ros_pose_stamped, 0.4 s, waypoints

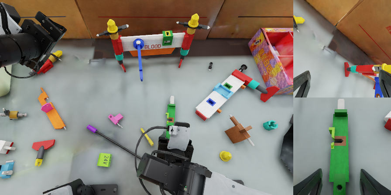R 176 -85 35, 74 -9 -66, -13 -99 -1, 54. L 418 270 242, 79 -10 -60, 35 -73 59, 97. Camera 80 6 553, 43 -1 -90, -3 -100 0
right_pose: {position: {x: 0.1765, y: -0.0848, z: 0.0345}, orientation: {x: 0.910, y: -0.059, z: 0.410, w: 0.023}}
right_gripper: {position: 0.0537}
left_pose: {position: {x: 0.4177, y: 0.2698, z: 0.2420}, orientation: {x: 0.841, y: 0.307, z: 0.396, w: 0.204}}
left_gripper: {position: 0.0972}

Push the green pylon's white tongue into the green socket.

right_pose: {position: {x: 0.2001, y: -0.0849, z: 0.0160}, orientation: {x: 0.905, y: -0.064, z: 0.420, w: 0.010}}
right_gripper: {position: 0.0535}
left_pose: {position: {x: 0.4177, y: 0.2697, z: 0.2417}, orientation: {x: 0.842, y: 0.307, z: 0.395, w: 0.204}}
left_gripper: {position: 0.0982}
